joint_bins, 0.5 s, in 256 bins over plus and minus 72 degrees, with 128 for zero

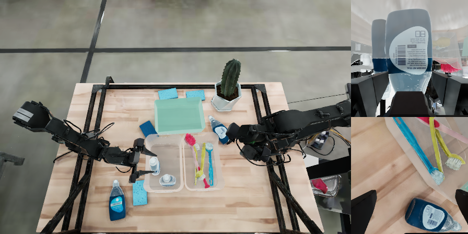R joints 11 62 54 -63 -1 -46, -44 -234 170, -7 34 -94, 54 80 25, 79. L joints -22 82 17 40 -15 -6, -93 115 109, -10 -92 -38, 99 -11 0, 64. Camera -255 13 928, 42 1 -91, 0 -100 -1

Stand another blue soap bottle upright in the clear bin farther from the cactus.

128 128 128 128 128 128 253 128 133 126 136 128 128 144
